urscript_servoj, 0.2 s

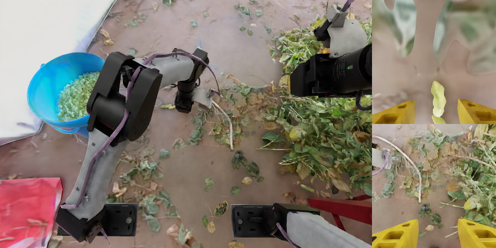R joints -4 77 85 -77 -2 -5, 280 -250 344, 36 2 -93, 3 -100 -1, 37. L joints -31 146 108 -52 0 71, 400 0 19, -1 1 -100, -98 20 1, 38. Camera 79 -2 648, 35 0 -93, 1 -100 0
servoj([-0.0642, 1.3472, 1.4797, -1.3408, -0.0409, -0.0890]) # right
rq_move(155) # right
servoj([-0.5384, 2.5541, 1.8843, -0.9160, 0.0009, 1.2372]) # left
rq_move(152) # left

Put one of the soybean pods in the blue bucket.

rq_move(153) # right
rq_move(232) # left
